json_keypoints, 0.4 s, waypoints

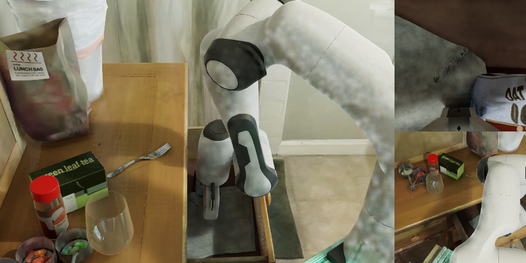R 473 76 -234, 18 -5 -98, 80 -57 18, 0. Camera -307 657 757, 65 -45 -61, -57 -82 0
{"arm": {"points": [451.3, 81.9, -115.7, 465.2, 81.6, -235.3, 481.3, 70.1, -231.7]}}

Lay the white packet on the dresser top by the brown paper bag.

{"arm": {"points": [493.3, 56.5, -120.3, 507.7, 57.0, -239.8, 523.9, 45.9, -236.3]}}
